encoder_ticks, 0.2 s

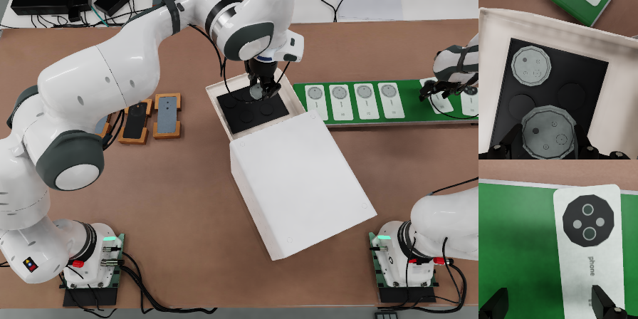R joints -20 19 0 -125 -3 146 -25, 528 -729 81, 1 -3 -100, 11 -99 3, 84. L joints -49 32 -10 -67 7 98 -3, 418 -47 316, 0 3 -100, -81 -58 -2, 54. Camera -76 3 1047, 35 2 -94, -1 -100 -2
1818,2269,2044,625,2018,3708,1767,84,1492,2417,1934,1282,2130,3159,2011,54

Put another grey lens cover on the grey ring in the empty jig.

1766,2331,2053,705,2040,3677,1663,89,1563,2246,1943,1041,2089,3223,1997,43
